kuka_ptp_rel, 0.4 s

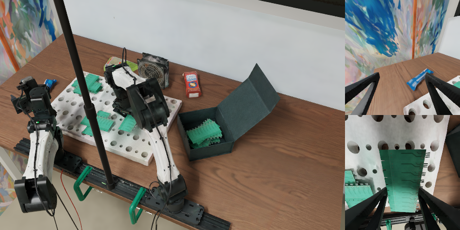R joints 54 118 97 -70 9 54, 251 48 110, 11 -10 -99, -1 -99 10, 59. L joints 32 1 3 -7 -37 0, 121 445 207, 36 93 -6, 93 -36 -6, 91. Camera -445 -429 1050, 61 26 -75, 40 -92 1

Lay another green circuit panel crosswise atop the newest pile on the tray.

R: PTP_REL {A1 5.64, A2 8.55, A3 13.07, A4 -5.14, A5 0.87, A6 4.73}
R: GRIP(48.2)
L: GRIP(90.8)
